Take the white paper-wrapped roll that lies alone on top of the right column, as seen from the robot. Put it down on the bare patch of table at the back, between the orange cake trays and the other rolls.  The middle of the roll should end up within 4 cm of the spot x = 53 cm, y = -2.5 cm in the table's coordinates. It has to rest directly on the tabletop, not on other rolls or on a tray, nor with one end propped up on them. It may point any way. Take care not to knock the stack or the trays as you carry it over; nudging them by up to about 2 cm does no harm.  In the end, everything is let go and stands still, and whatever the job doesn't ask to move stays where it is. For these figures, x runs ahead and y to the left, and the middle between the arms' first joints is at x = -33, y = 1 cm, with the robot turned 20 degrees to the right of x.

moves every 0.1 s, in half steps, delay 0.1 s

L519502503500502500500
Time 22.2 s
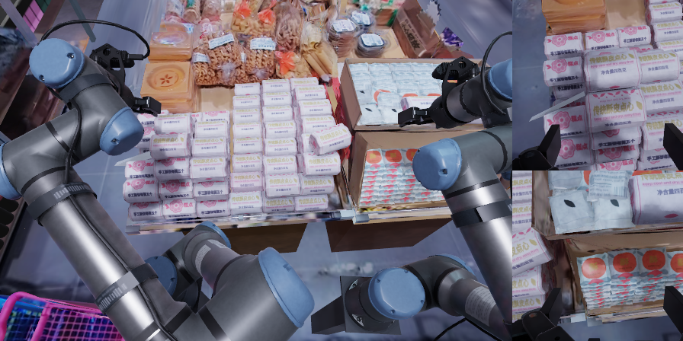C558 R609646375502589546600500496087 L427642383501588548600501496088

L535506504498504500500
L570512508496512503500
L591516511494516503500
L616520514495522505500
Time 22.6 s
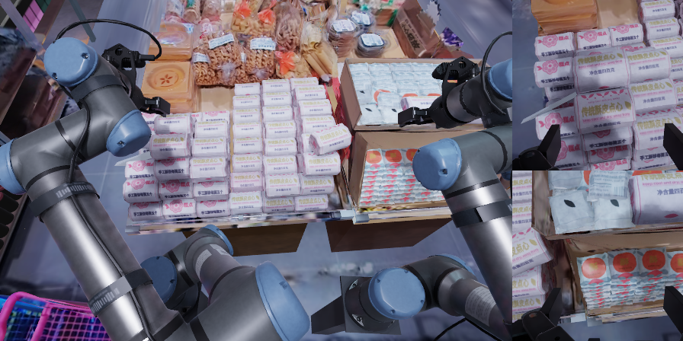C558 R609646375502589546600500496087 L435644383503588547600501492088

L620520514493524505500
L626522515493528505500
L626522515491530506500
L627518517491534506500
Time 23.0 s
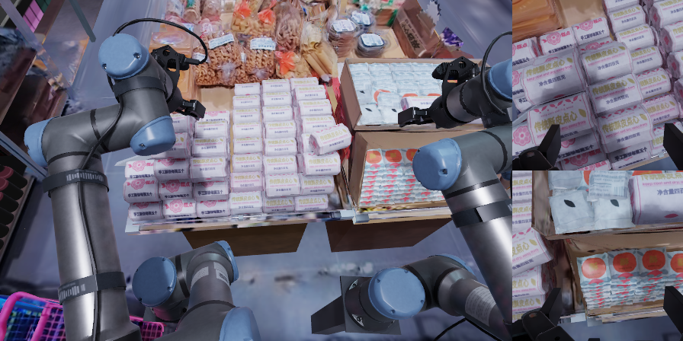C558 R609646375502589546600500496087 L460648386508591541596504474088

L626518515491536508500
L624518515491536508500
L626520515491536508500
L627518517489538506500
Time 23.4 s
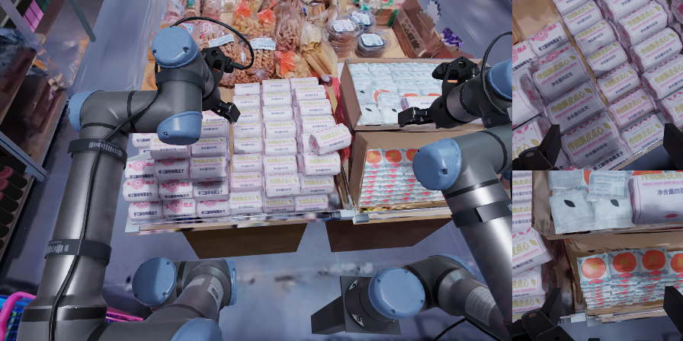C558 R609646375502589546600500496087 L483652389512594533588506452088

L626518515489538506500
L626520515489538508500
L626520513491538508500
L626520515491538508500
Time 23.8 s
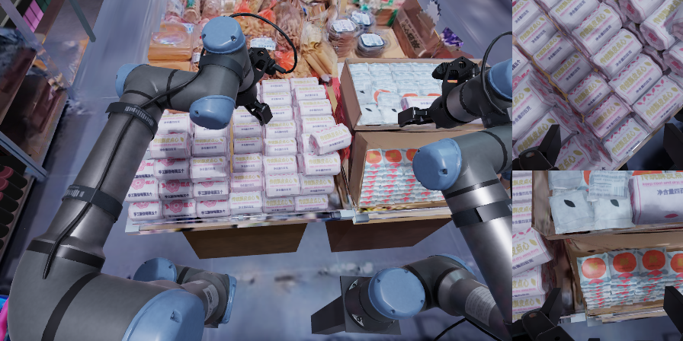C558 R609646375502589546600500496087 L506656391515596524573505432088

L624520513489538508500
L626522515489536508500
L624522515491534506500
L624526515493530505500
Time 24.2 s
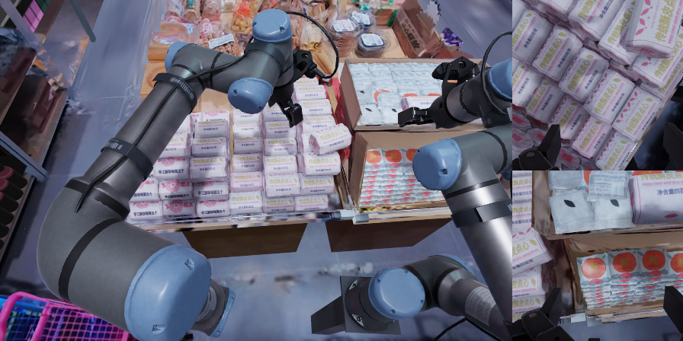C558 R609646375502589546600500496087 L526659394515598515558504419088

L624528515493528505500
L624534513493526505500
L620538514493524505500
L601544511494516503500
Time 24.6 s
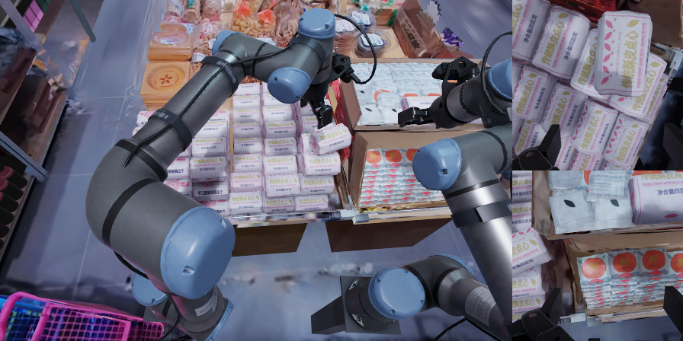C558 R609646375502589546600500496087 L551665397513599507541501409088

L585548512496510503500
L552544509
L536540506
L513524504
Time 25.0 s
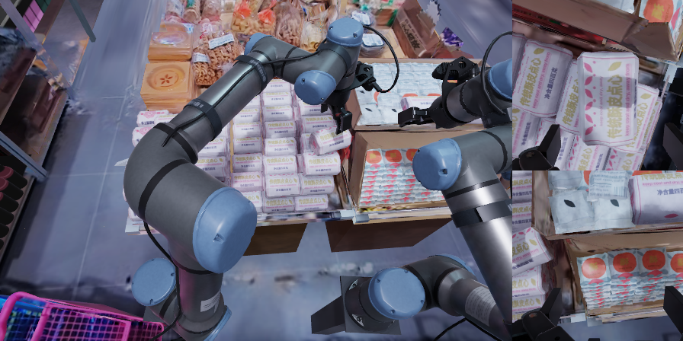C558 R609646375502589546600500496087 L562673398513599505537500407088

L506514501
hold
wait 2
L502518500
L502536500
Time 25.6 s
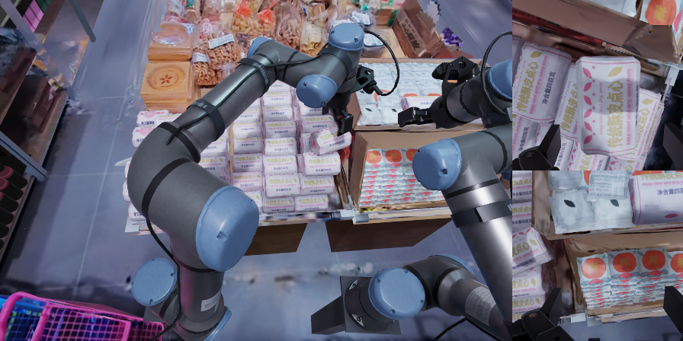C558 R609646375502589546600500496087 L563675398513599505537500407088

L504558499
L504566501
L506568501
L506564501
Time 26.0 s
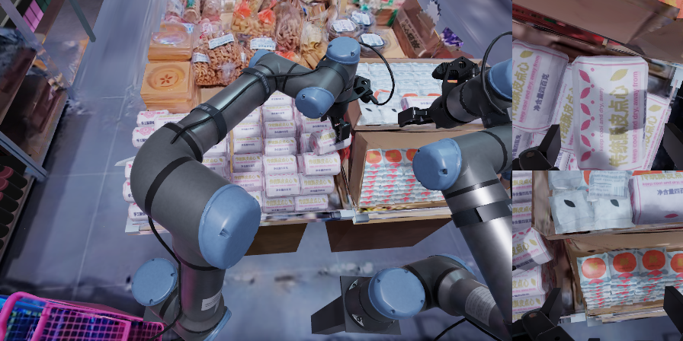C558 R609646375502589546600500496087 L564686399513599505537500407088

L508554501
L506546501
L504534501
L502526502
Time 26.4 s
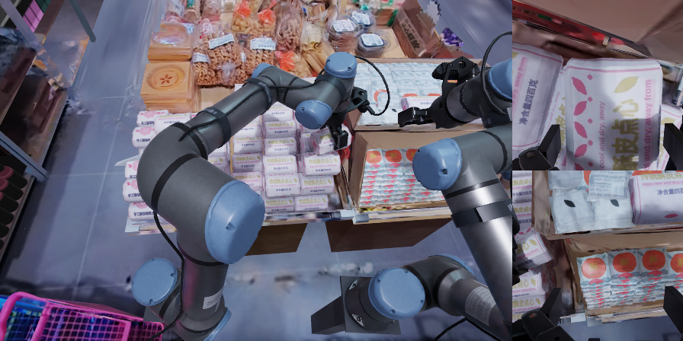C558 R609646375502589546600500496087 L565694399513599505537500407088

L502512500500500500460
L502504500500500500460
L502498498500500500460
L502498500500500500460
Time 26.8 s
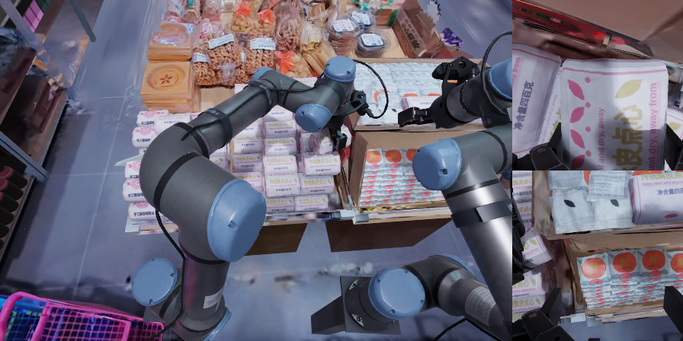C558 R609646375502589546600500496087 L565696399513599505537500407077

L502498500500500500460
L500498500500500500460
L500480500
L500462500
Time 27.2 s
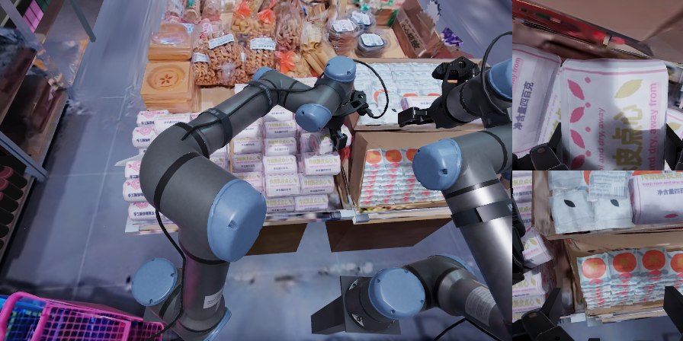C558 R609646375502589546600500496087 L565696399513599505537500407077

L490428510
L479408520
L446424550502502498490
L425452568
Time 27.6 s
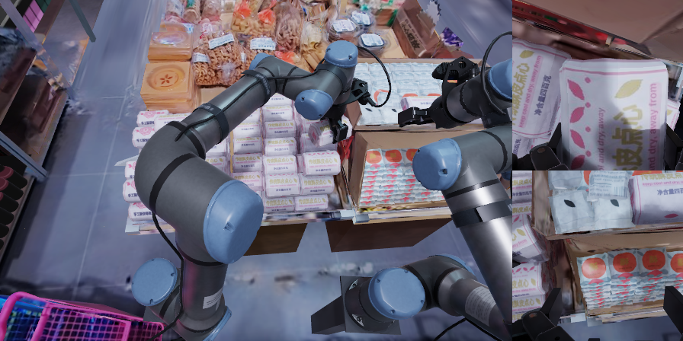C558 R609646375502589546600500496087 L562685401512599505537500407077

L405486583500506500490
L407496581500508500490
L405504585500510500490
L403508586500510498490
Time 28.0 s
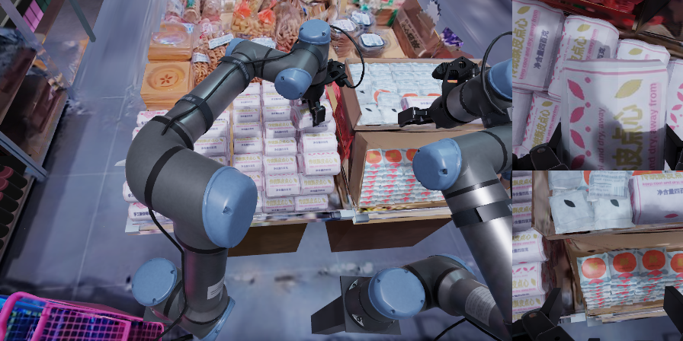C558 R609646375502589546600500496087 L544682417513599505533500406077

L405510583500510500490
L405506583500512500490
L405506585500512500490
L403506586500512500490
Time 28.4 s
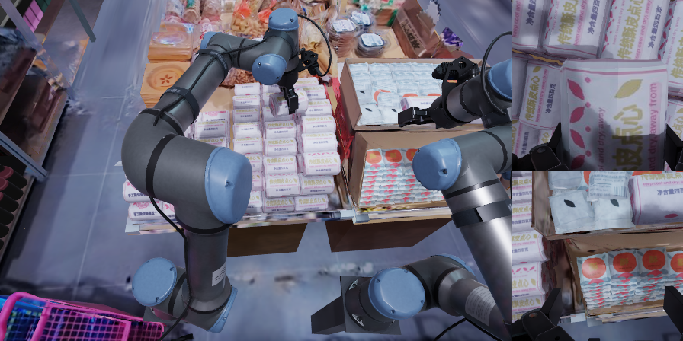C558 R609646375502589546600500496087 L529684431513599503527500404077

L405508585500512500490
L405508583500512500490
L405508585500514498490
L405508583500514498490
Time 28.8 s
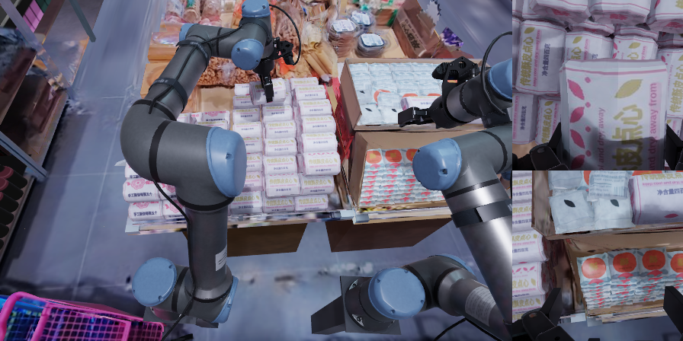C558 R609646375502589546600500496087 L511686446513599502519500402077

L405508585500512500490
L405508583502512500490
L405508585502510500490
L405508585500512500490
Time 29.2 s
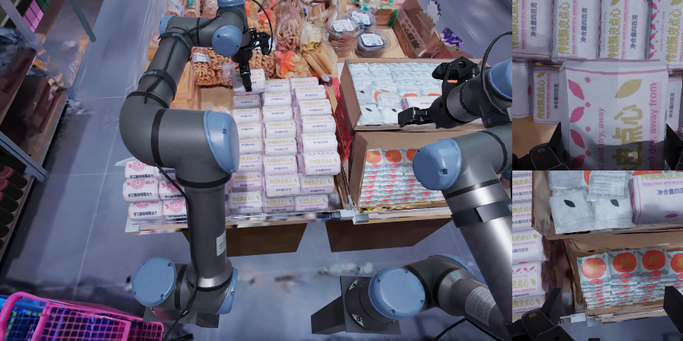C558 R609646375502589546600500496087 L494687461514599501512500401077

L405508585500510500490
L403512584500510500490
L405522582500506500490
L408532581500504500490
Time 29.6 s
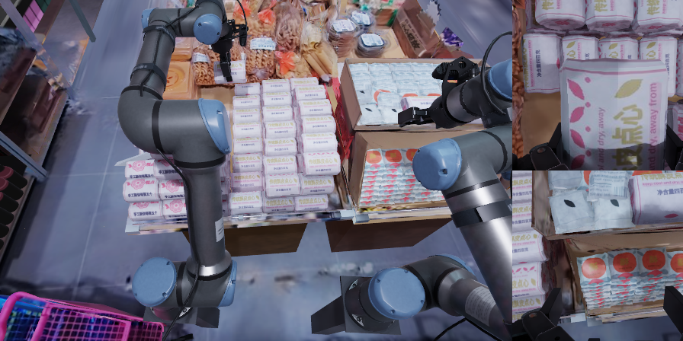C558 R609646375502589546600500496087 L477690477514599501505500400077

L416554576
L423570568
L444590550
L460598537
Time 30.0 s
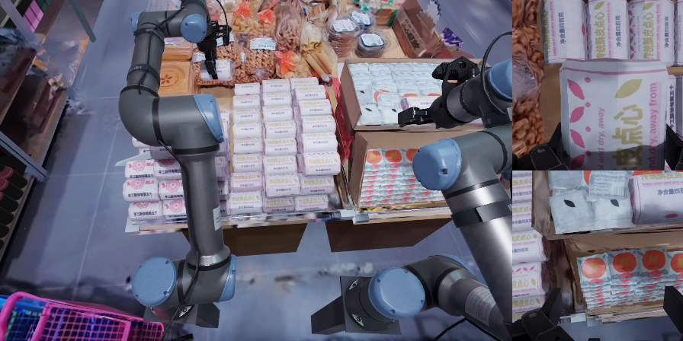C558 R609646375502589546600500496087 L462700490514599500504500400077

L481594518
L491584508
L498560500
L498546500
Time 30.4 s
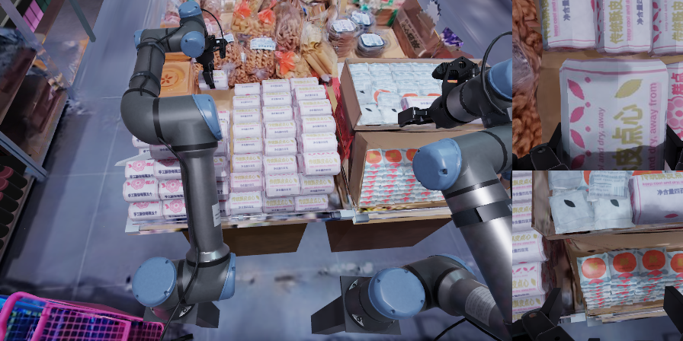C558 R609646375502589546600500496087 L458718493514599500504500400077

L500522500
L500510500
hold
hold
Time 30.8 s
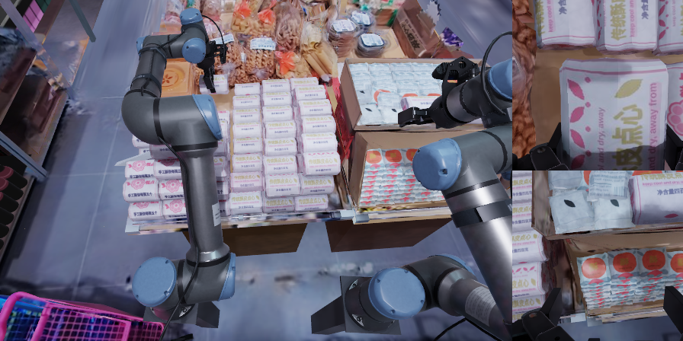C558 R609646375502589546600500496087 L458720493514599500504500400077

L500520500
L500540500
L500568500
L500580500
L500582500
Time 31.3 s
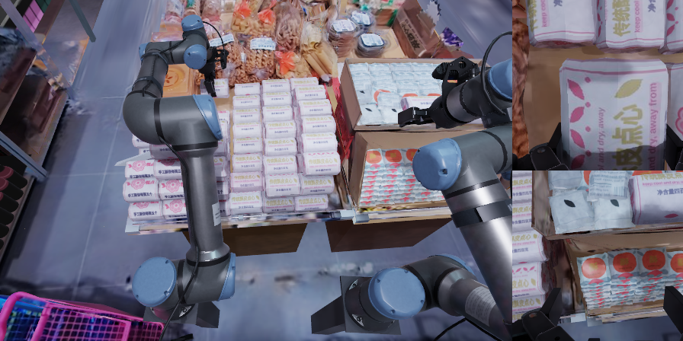C558 R609646375502589546600500496087 L458728493514599500504500400077

L500574500
L500560500
L500550500
L500536500
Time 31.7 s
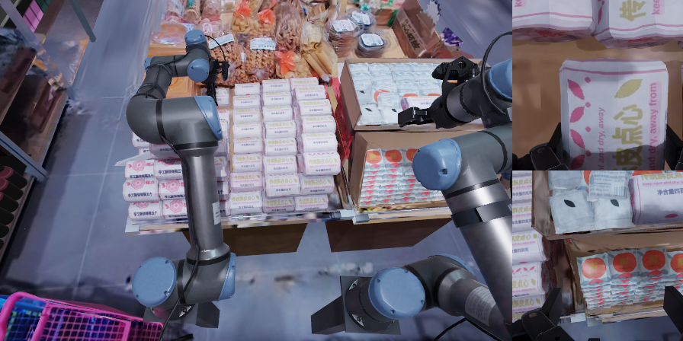C558 R609646375502589546600500496087 L458741493514599500504500400077

L500526500
L500514500
L500506500
hold
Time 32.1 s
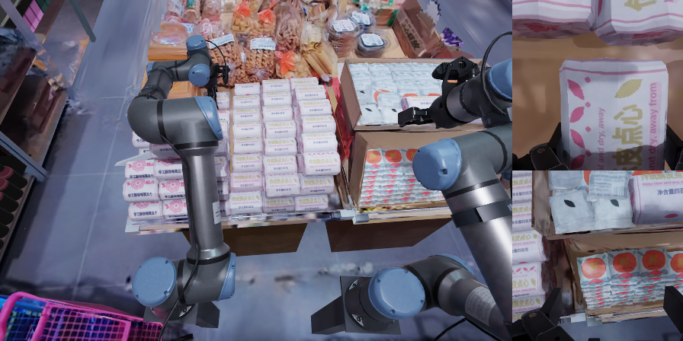C558 R609646375502589546600500496087 L458745493514599500504500400077

hold
L500500500500502500514
L500498500500502500510
L500490500500500500510
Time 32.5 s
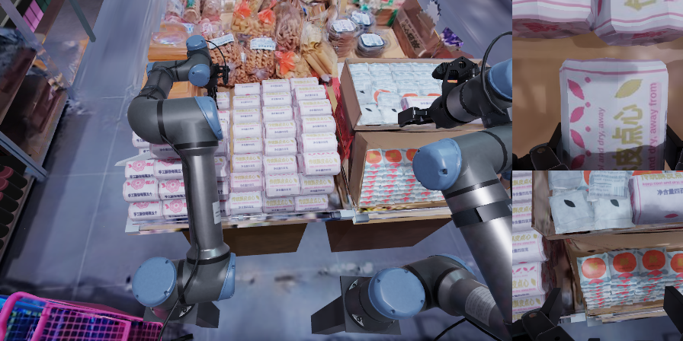C558 R609646375502589546600500496087 L458745493514599500504500400079

L500482500500500500508
L500462502
L500444502
L500422502
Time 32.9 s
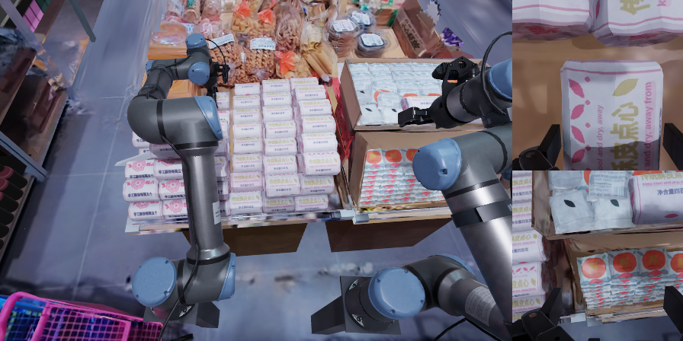C558 R609646375502589546600500496087 L458742493514599500503500400087

L500408502
L500398502
L500398502
L500412500
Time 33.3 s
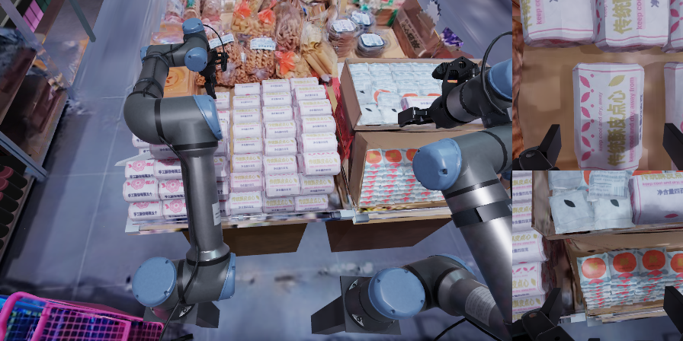C558 R609646375502589546600500496087 L458725493514599500503500400087

L500424502
L500444500
L500454500
L500474500
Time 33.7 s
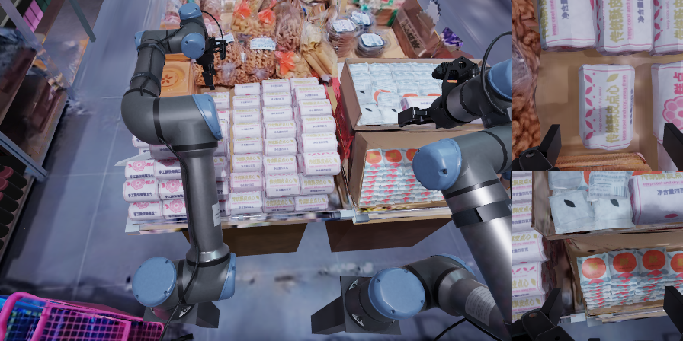C558 R609646375502589546600500496087 L458716493514599500503500400087

L500484500
L500492500
L500496500
L500496500
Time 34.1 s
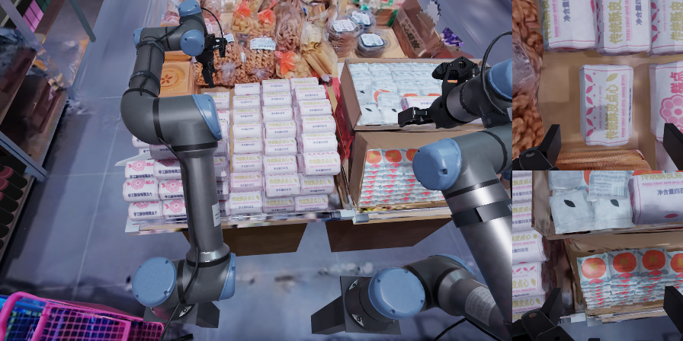C558 R609646375502589546600500496087 L458713493514599500503500400087

L500496500
L500496500
L500496500
L500496500
L500496500
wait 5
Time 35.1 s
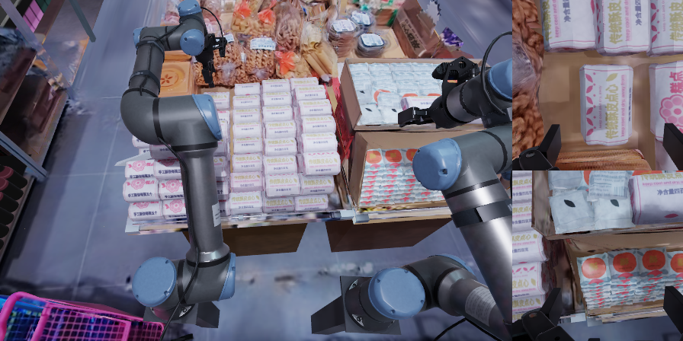C558 R609646375502589546600500496087 L458713493514599500503500400087

hold
hold
hold
hold
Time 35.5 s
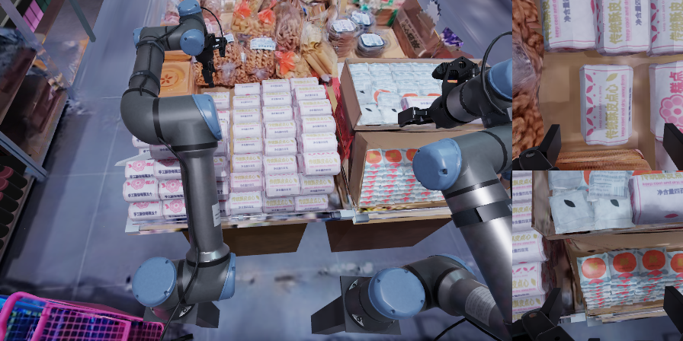C558 R609646375502589546600500496087 L458713493514599500503500400087

hold
hold
hold
hold
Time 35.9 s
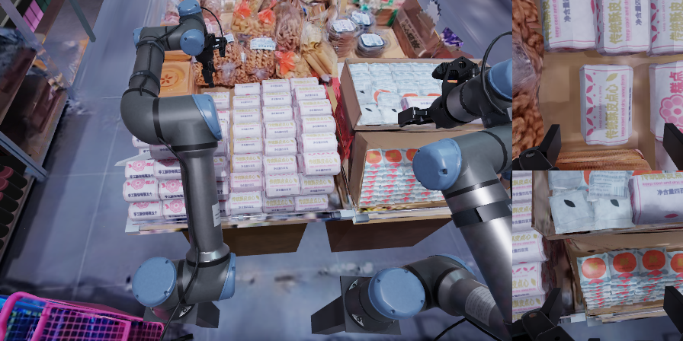C558 R609646375502589546600500496087 L458713493514599500503500400087

hold
hold
hold
hold
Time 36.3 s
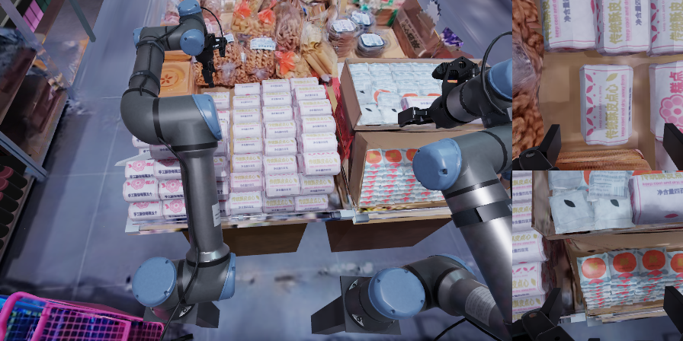C558 R609646375502589546600500496087 L458713493514599500503500400087

done
